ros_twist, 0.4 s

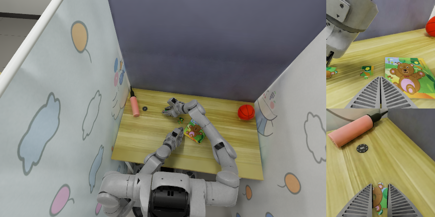R 593 47 21, 30 54 -79, 87 -49 -1, 33. L 444 -79 55, 75 -38 -54, -45 -89 0, 0. Camera -85 33 1292, 48 2 -88, 8 -100 2

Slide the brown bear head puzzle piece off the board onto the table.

right_twist: {linear: {x: 0.000, y: 0.001, z: 0.002}, angular: {x: 0.00, y: 0.00, z: 0.00}}
right_gripper: {position: 0.032}
left_twist: {linear: {x: 0.000, y: 0.000, z: 0.000}, angular: {x: 0.00, y: 0.00, z: 0.00}}
left_gripper: {position: 0.000}
